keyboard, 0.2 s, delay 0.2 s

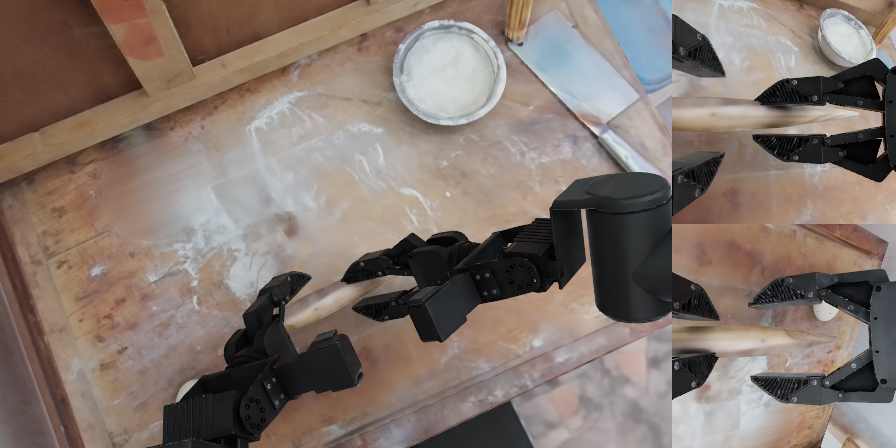R 25 984 150, -70 71 -5, -41 -35 84, 30. L -25 983 125, 37 76 54, 41 39 -83, 70. Camera 1090, 0 97 22, 100 0 0

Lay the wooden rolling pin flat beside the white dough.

R> x30 L> x40
